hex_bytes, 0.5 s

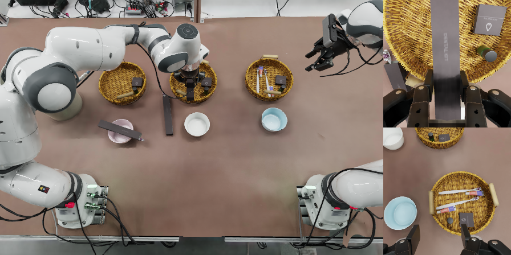R 468 783 575, -41 91 6, 16 0 99, 60. L -16 938 571, 1 100 4, 100 -1 -1, 35. Camera 1054, -1 94 35, 100 1 0

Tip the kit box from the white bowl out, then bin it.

8008008008008008004FA9177F886A7F8653802FFA
